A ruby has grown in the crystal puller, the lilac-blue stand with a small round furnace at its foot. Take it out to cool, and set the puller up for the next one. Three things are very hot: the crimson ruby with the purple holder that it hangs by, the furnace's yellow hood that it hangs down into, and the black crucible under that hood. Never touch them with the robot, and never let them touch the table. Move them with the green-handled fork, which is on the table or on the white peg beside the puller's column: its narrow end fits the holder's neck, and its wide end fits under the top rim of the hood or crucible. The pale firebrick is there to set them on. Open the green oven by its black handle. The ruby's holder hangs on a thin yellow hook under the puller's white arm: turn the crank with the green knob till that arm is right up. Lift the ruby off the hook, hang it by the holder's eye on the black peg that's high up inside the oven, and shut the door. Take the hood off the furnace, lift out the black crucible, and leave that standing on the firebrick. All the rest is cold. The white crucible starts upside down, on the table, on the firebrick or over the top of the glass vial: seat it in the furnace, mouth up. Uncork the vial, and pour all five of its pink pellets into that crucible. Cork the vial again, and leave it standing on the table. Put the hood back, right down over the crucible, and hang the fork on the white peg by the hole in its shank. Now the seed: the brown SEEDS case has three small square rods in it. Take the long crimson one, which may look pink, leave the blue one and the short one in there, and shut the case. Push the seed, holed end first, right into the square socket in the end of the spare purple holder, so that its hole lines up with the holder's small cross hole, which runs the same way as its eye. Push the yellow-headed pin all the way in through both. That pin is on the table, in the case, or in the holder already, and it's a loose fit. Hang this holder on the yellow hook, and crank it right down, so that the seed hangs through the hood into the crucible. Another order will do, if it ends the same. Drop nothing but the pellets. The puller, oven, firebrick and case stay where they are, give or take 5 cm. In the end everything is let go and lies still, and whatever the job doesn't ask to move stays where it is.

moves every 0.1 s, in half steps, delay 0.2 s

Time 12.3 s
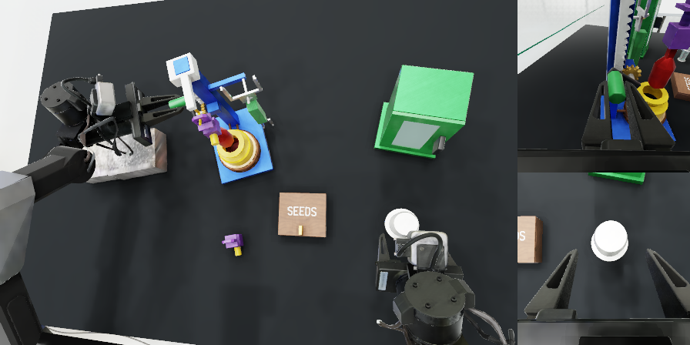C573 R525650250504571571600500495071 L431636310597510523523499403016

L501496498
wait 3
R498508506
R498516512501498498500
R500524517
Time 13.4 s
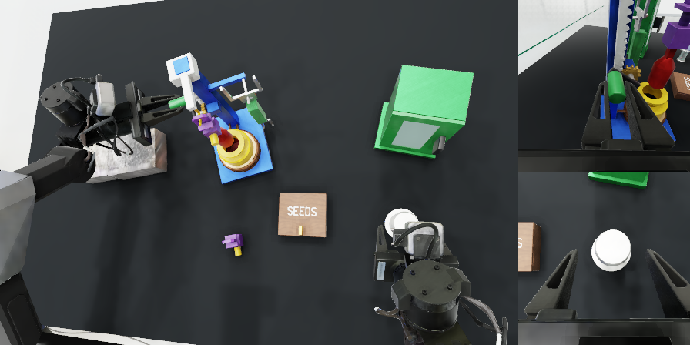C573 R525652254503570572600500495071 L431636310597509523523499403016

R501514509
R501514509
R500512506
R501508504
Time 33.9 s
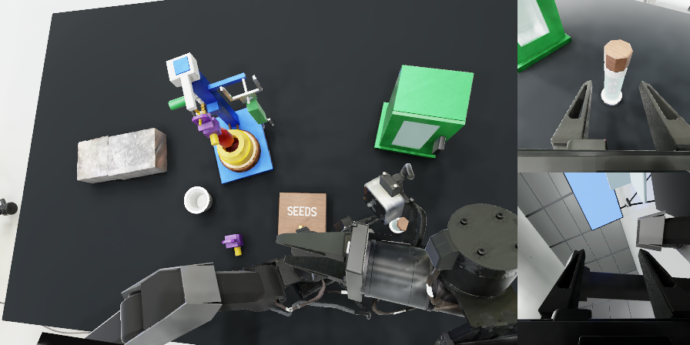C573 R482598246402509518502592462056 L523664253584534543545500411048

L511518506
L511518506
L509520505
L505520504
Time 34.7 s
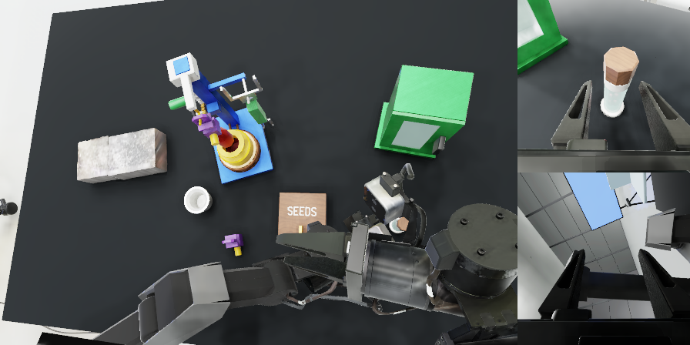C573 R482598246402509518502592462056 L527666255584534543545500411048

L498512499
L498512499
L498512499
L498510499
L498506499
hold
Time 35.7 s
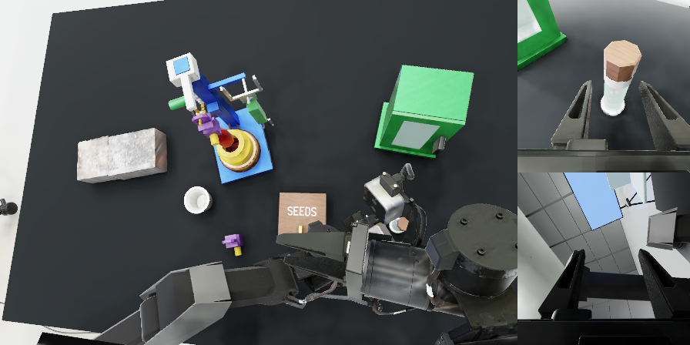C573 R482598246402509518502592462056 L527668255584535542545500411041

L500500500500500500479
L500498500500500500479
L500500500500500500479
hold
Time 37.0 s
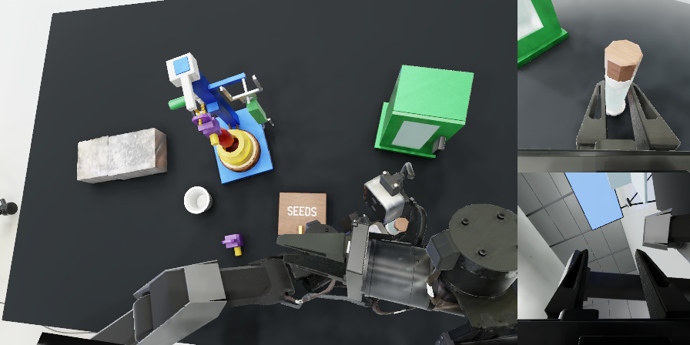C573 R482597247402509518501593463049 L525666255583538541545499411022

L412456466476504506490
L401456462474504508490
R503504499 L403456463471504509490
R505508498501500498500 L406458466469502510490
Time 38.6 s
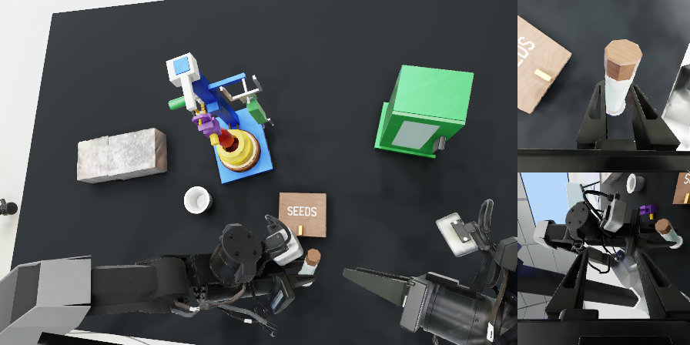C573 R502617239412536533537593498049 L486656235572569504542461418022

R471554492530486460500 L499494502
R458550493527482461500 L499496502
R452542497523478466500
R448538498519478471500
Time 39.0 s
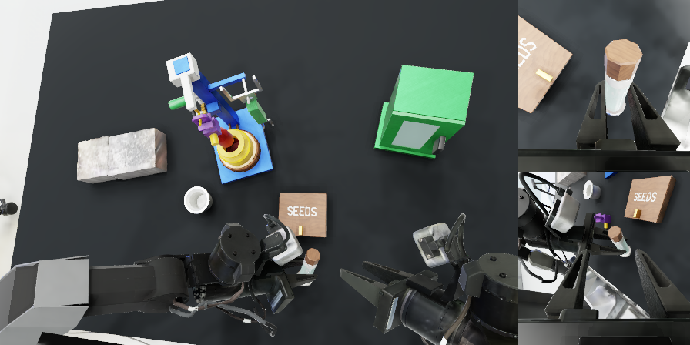C573 R501631239428556540566573517049 L486655236572569504543461419022

R456532499514482478500
R462526495508482484500
R475518497504488489500
R481510500502494494500
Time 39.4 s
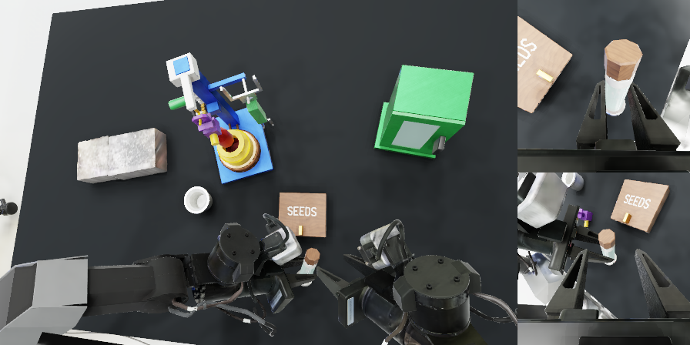C573 R494638240436566540577554533049 L486655236572569504543460419022

R491504501
R494502498
hold
hold
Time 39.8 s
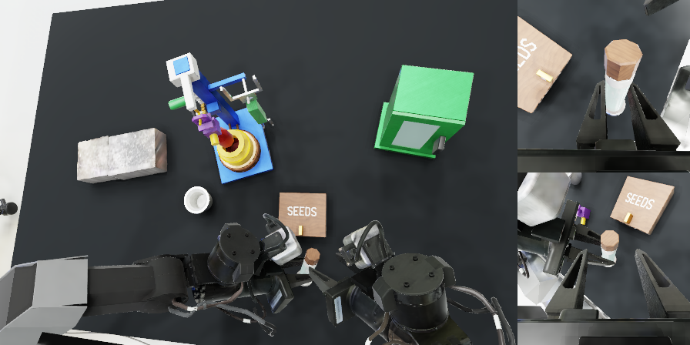C573 R492639240438568539578551537049 L486655236572569504543460419022

hold
hold
hold
hold
hold
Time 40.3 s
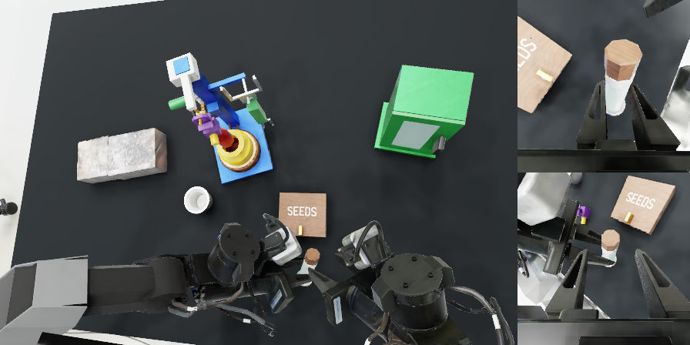C573 R491639240437568539578551537049 L486655236572569504543460419022

R494506504
R489512507
R485518507
R483520505
R485518505
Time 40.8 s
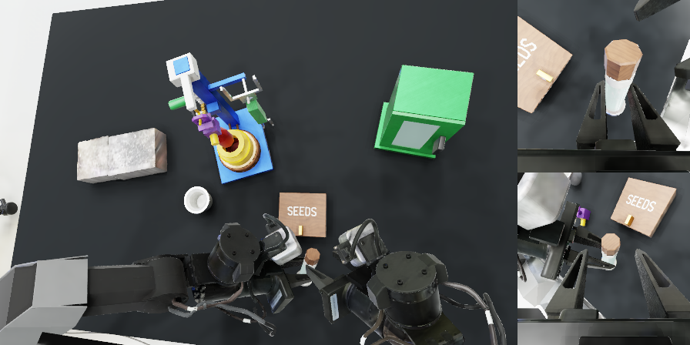C573 R490641241438567540578550538049 L486655236572569504543460419022

R490512503
R492508504
R492508504
R490512503
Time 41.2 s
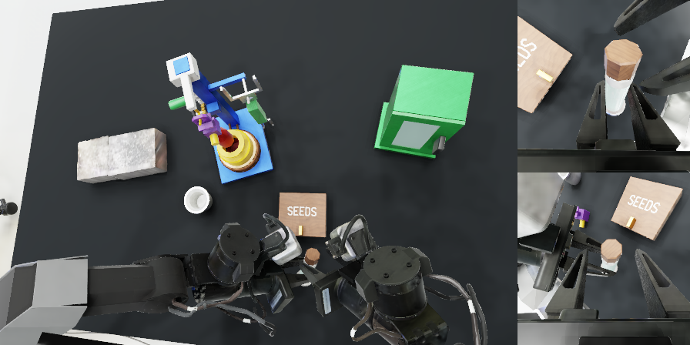C573 R488643242438568539578550538049 L486655236572569504543460419022

R493510502
R493508502
R495506502
R497504501
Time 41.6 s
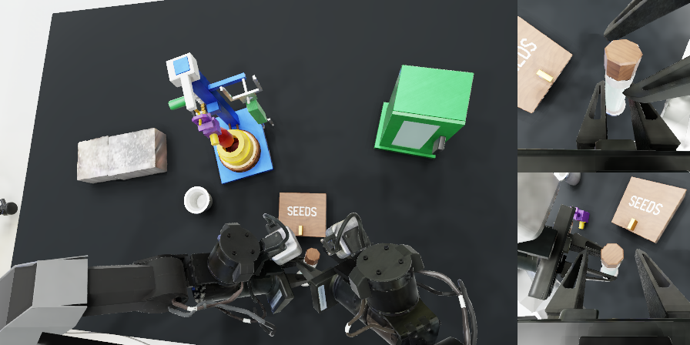C573 R486645243438568539578550538049 L486655236572569504543460419022

hold
hold
hold
R500500500498500499460
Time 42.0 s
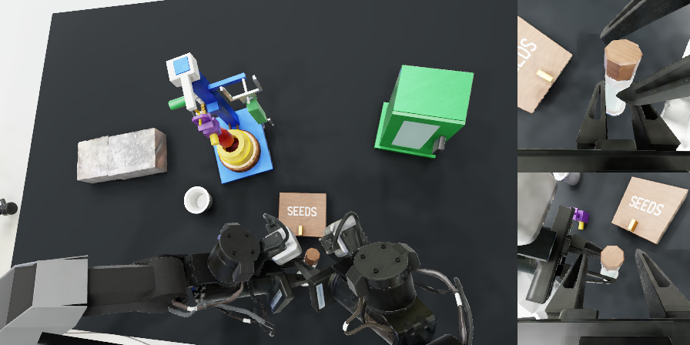C573 R486646243437568539578550538049 L486655236572569504543460419022

R500500500498500499460
R500500500500500500466
R499498502500500500479
R500498500500500500479
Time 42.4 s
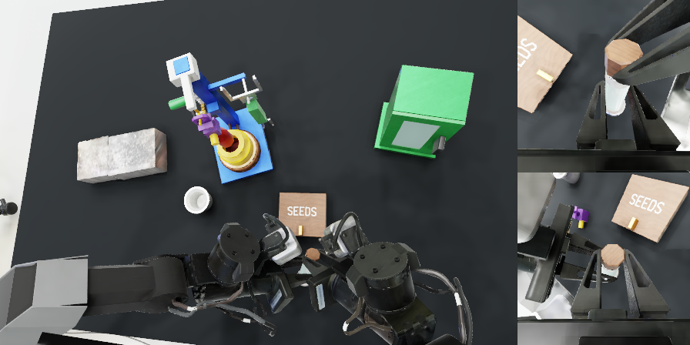C573 R486646242438568538578550537021 L486655236572569504543460419022

R500498500500500500479
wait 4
R502494505
R503486510502500501490
R504482512
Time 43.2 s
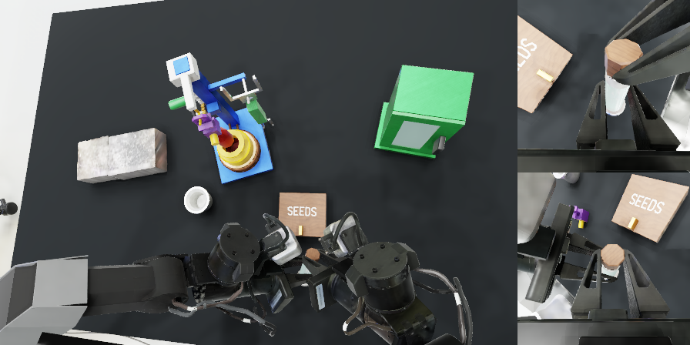C573 R486646242438568538578550537021 L486655236572569504543460419022

R506480513
R508478513
R509478516
R508482513
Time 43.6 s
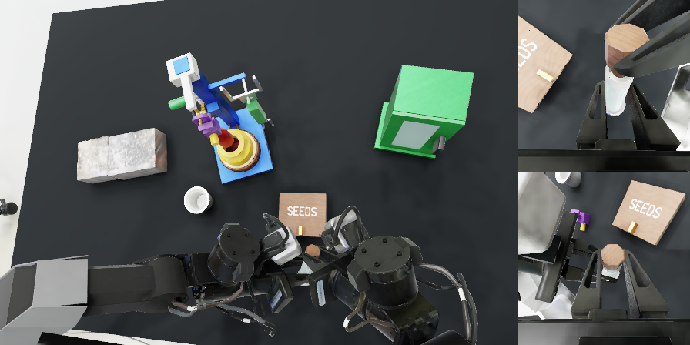C573 R486643244438568538578551537021 L486655236572569504543460419022

R505488508
R503494503
R503496503
hold
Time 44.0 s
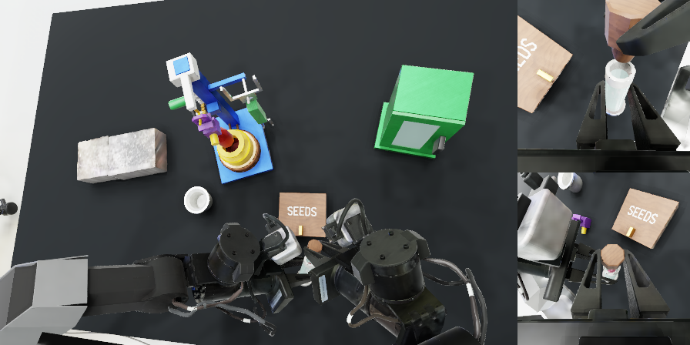C573 R487641246438568538578551537021 L486655236572569504543460419022

hold
hold
hold
L499500502499498502490
L497502501499496502490
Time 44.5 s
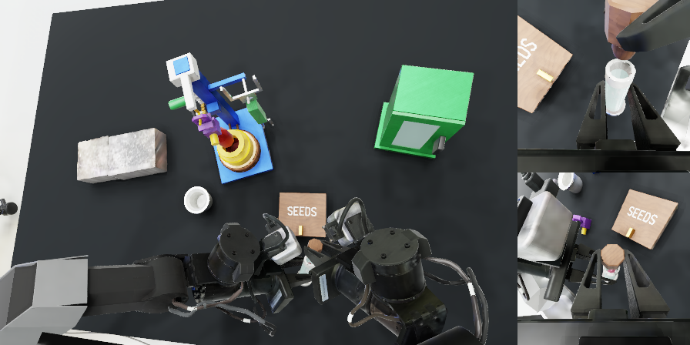C573 R487640246438568538578551537021 L486655236572569504543460419022

L488510504495482502490
L479518505490468503490
L463524508485454505490
L453524513483444507490
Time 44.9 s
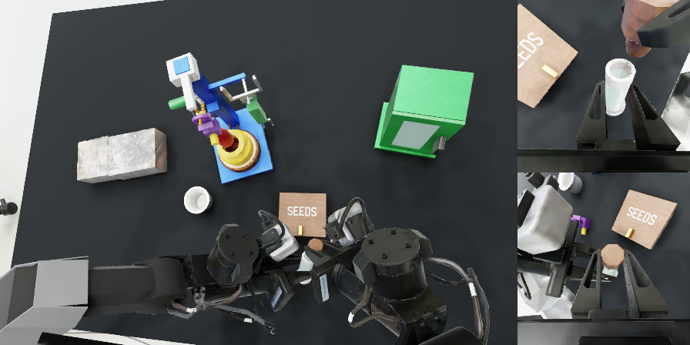C573 R487640246438568539578551537021 L485657237571570509551458425022

L444508524482442508490
L441492534480442510490
L441462551483444507490
L443442562486444503490
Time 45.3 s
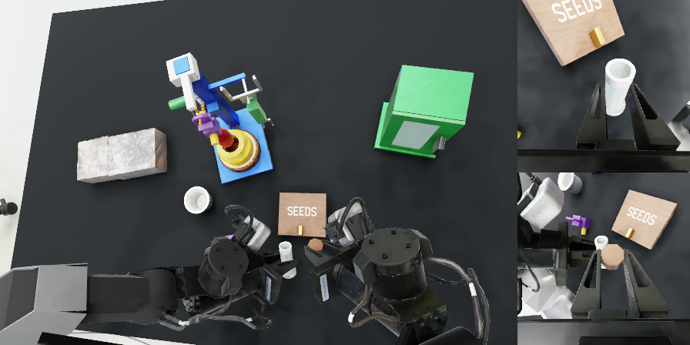C573 R487640246438568539578551537021 L474662240559577525578454458022

L443432569486444503490
L443432569486448503490
L440444566485446505490
L437456562485444507490
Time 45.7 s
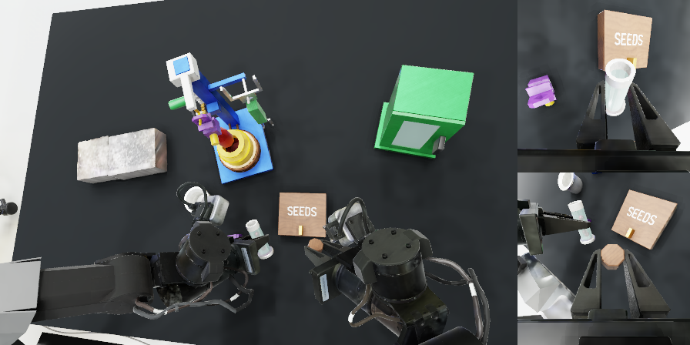C573 R487640246438568539578551537021 L463653251542584535590455499022

L434484553482442508490
L433506544481438510490
L435540526483444513490
L443564511483452513490
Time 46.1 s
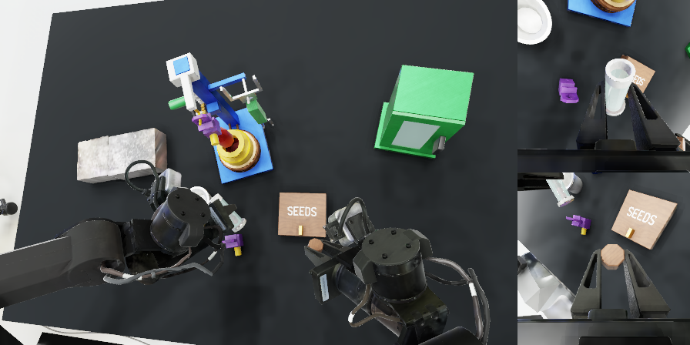C573 R487640246438568539578551537021 L450646262523590537582461542022

L453568500484462509490
L463564495487472508490
L474550495492480505490
L482540496494486504490
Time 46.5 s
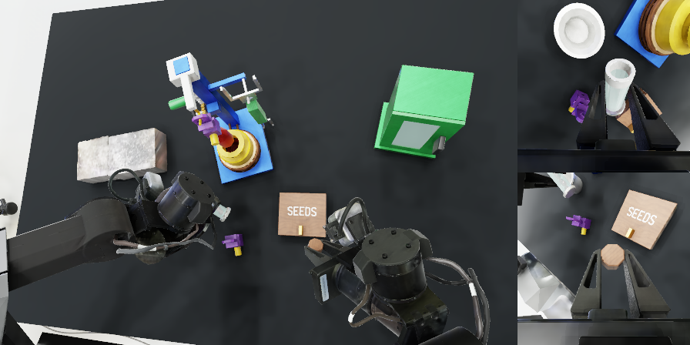C573 R487640246438568539578551537021 L440655264507594532565471571022

L487528495497492503490
L490520498497494503490
L494512500
L496508499
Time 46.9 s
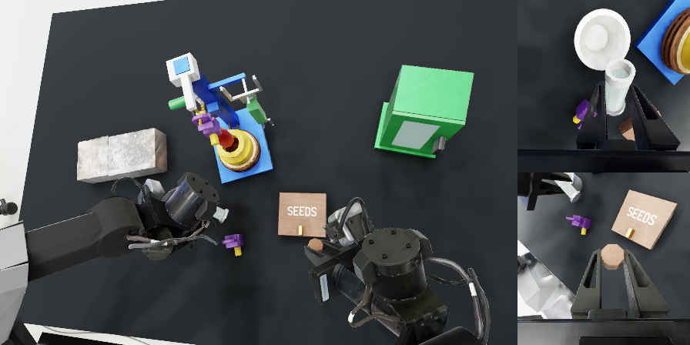C573 R487640246438568539578551537021 L436661264503596529559475577022

L498506499
L498504499
L499504497
L498504499
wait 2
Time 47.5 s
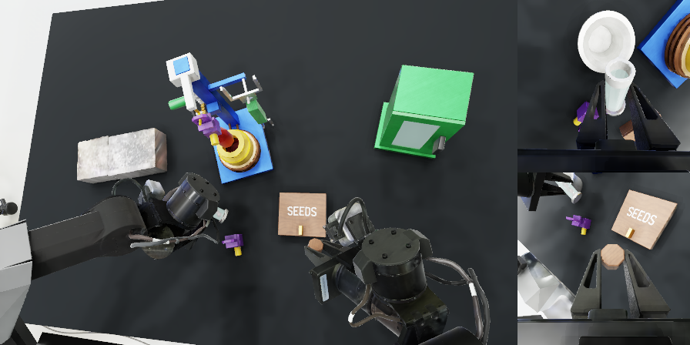C573 R487640246438568539578551537021 L436662264502596529558476578022

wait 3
L504498501495502485490
L508496501487502472490
L498494506486498467490
L495492509486498467490
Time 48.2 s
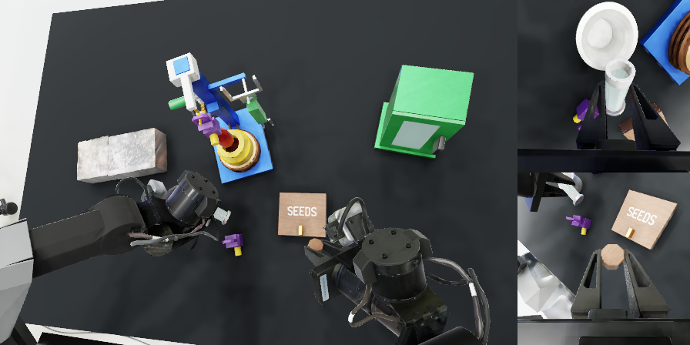C573 R487640246438568539578551537021 L437664263508597524557476578022

L494492506486498469490
L494494506487498470490
L494494506490498475490
L492494505492498482490
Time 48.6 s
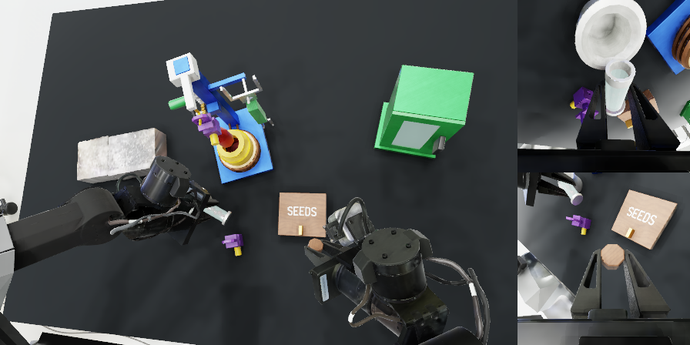C573 R487640246438568539578551537021 L438663263531594512551473582022

L495492507493498483490
L496492505493498483490
L496490505493500483490
L496490505493500483490
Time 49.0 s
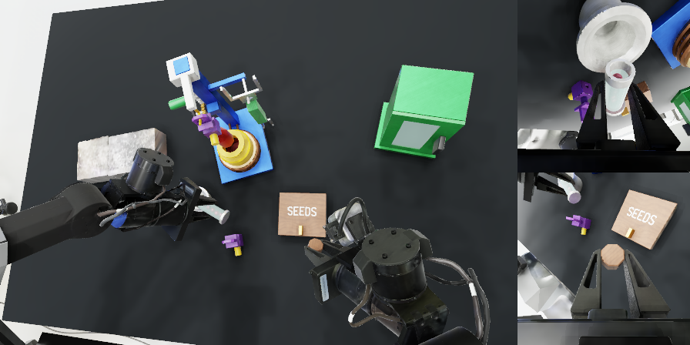C573 R487640246438568539578551537021 L438663263544590505547473584022

L495488507493498483490
L496490505493498483490
L496490505493498483490
L495492502493500483490
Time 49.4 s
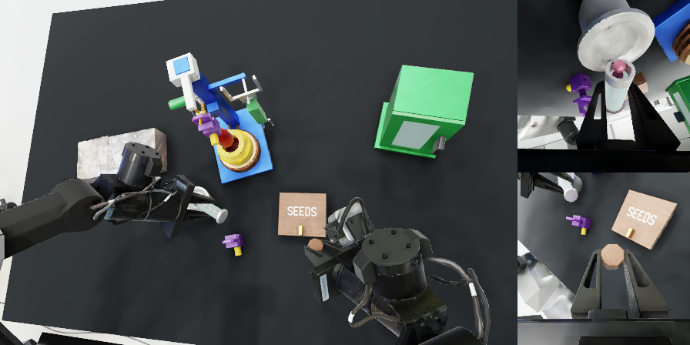C573 R487640246438568539578551537021 L437662263554584499543473586022

L494492504493500483490
L494494504491498484490
L496494505491498484490
L496496505492500482490
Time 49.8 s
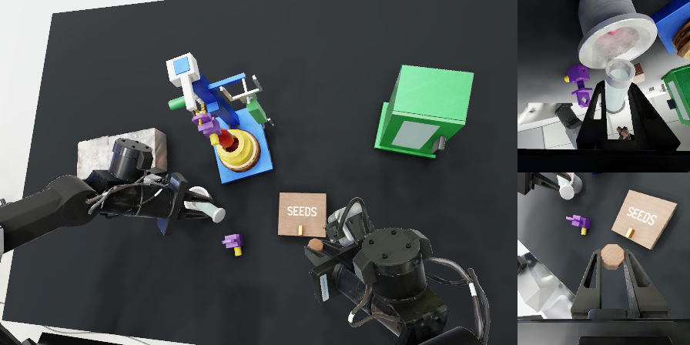C573 R487640246438568539578551537021 L437660263564576494540474588022

L494496504493500483490
L494500504493500485490
L496498501492500487490
L495500502492500487490
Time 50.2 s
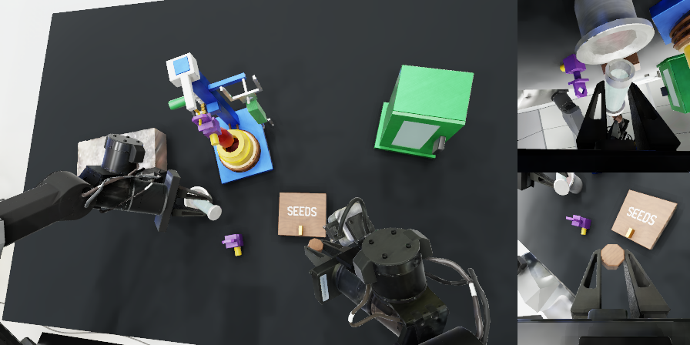C573 R487640246438568539578551537021 L436658264574567489537474589022

L497500501496500492490
L497504501
hold
hold
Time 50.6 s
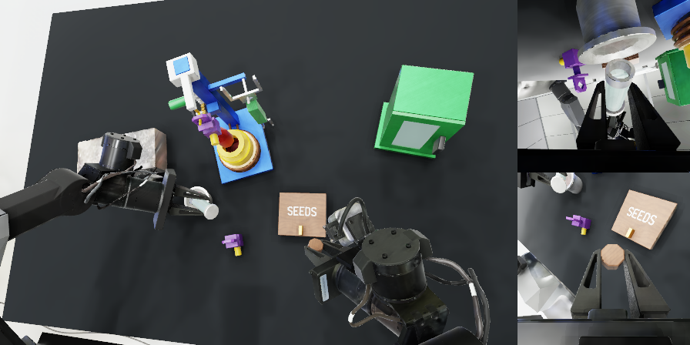C573 R487640246438568539578551537021 L436658264578561486535476591022

hold
hold
hold
hold
hold
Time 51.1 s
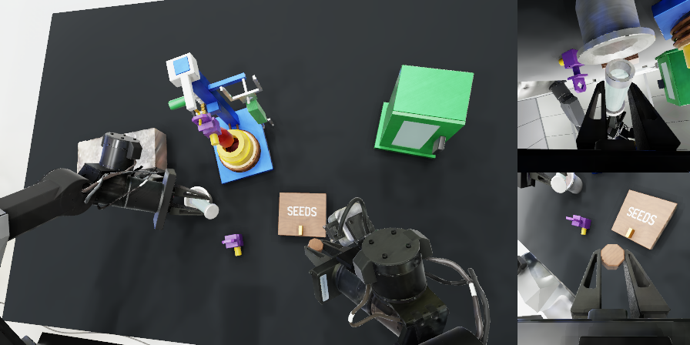C573 R487640246438568539578551537021 L436658264578561487535475590022

hold
R498508495 L503500499507498515490
R496514492498498499490 L504502499516498531490
R497516490 L512494491524502540490
R498512493 L515490488528504546490
R498508495 L526476480531514537490
R499506497 L534464470531522526490
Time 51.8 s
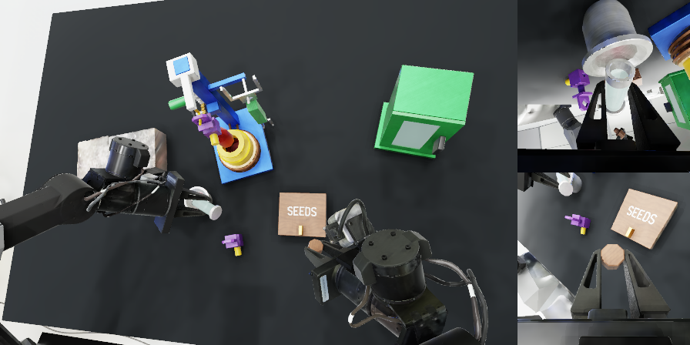C573 R487641246438568539578550537021 L435662264559581497540474588022

R499504497 L545452457531536509490
R499504497 L557442448529548496490
L561450450531552492490
L561460454532554493490
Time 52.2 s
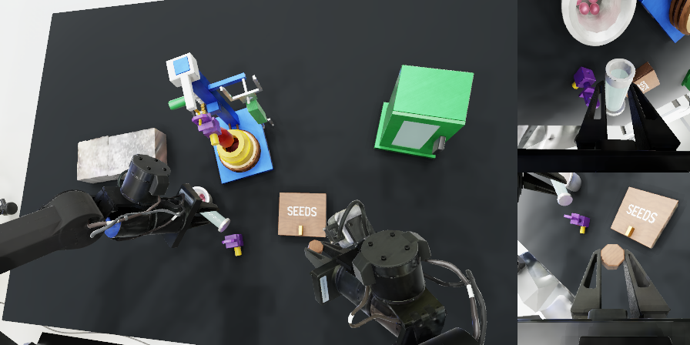C573 R487642246438568538578550537021 L441656258545589507561464571022

L558484453532554493490
L556502452531556492490
L549522452532556493490
L549534454533554491490
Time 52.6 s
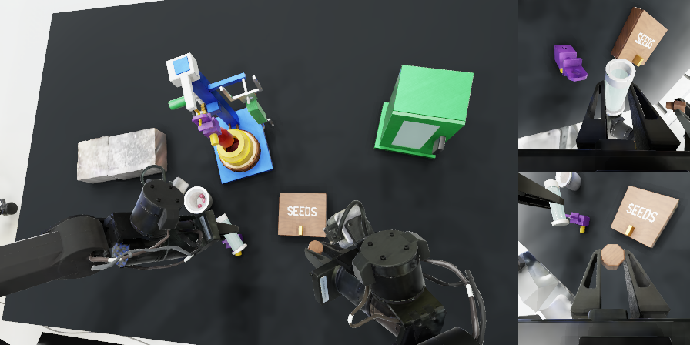C573 R487642246438568538578550537021 L453650250553584508579447531022

L545542452532554494490
L546542455534554495490
L554530462537552492490
L558522464537550492490
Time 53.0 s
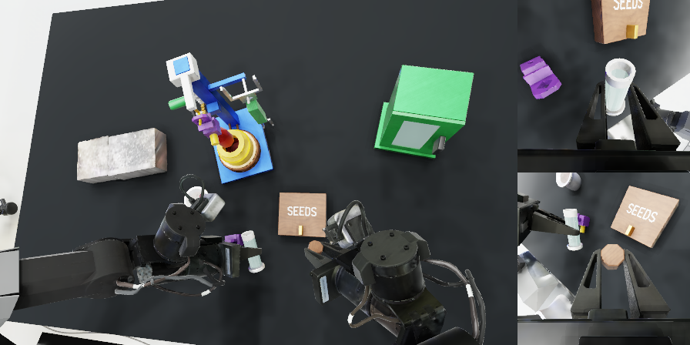C573 R487642246438568538578550537021 L462656242561579508579441483022

L564504470535546491490
L569492474535544491490
L567484484531538492490
L561482490524532494490
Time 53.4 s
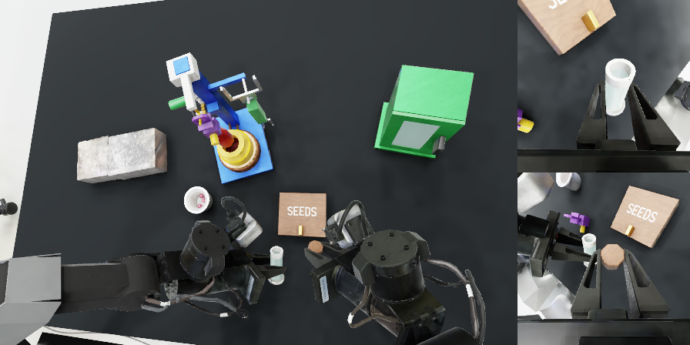C573 R487642246438568538578550537021 L473659236567574506562449441022

L546488496517522495490
L536494500512516496490
L523498500507510498490
L515500501504506499490
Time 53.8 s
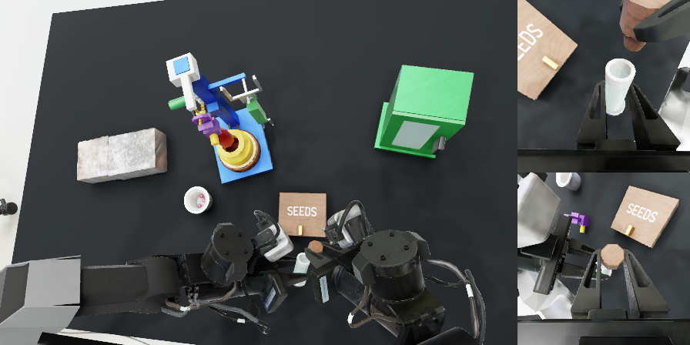C573 R487642246438568538578550537021 L484655236571570504546458422022

L507500498
L505500498
hold
hold
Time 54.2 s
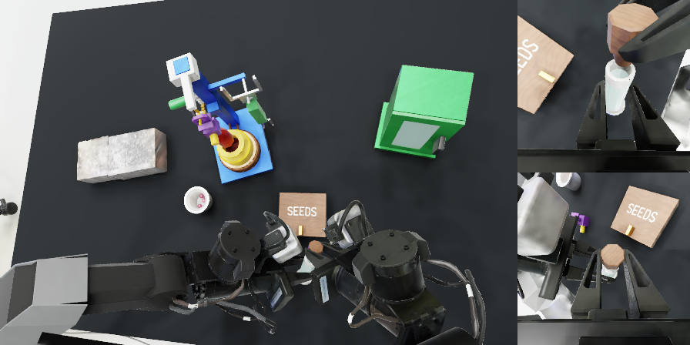C573 R487642246438568538578550537021 L486655236572569504542460419022

hold
hold
hold
hold
hold
